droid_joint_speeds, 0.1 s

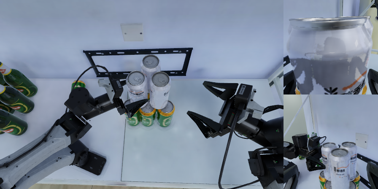R joints 25 65 46 29 -54 9, 239 -45 366, 17 98 9, 99 -17 -2, 98. L joints -17 43 19 25 27 1, 263 149 262, 72 -69 2, -69 -72 -2, 98. Camera -1 3 787, 42 21 -88, 37 -93 -5

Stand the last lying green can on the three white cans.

[0.00, 0.00, 0.00, 0.00, 0.00, 0.00, 0.00, 0.09, -0.18, 0.14, -0.36, 0.09, -0.01, 0.00]
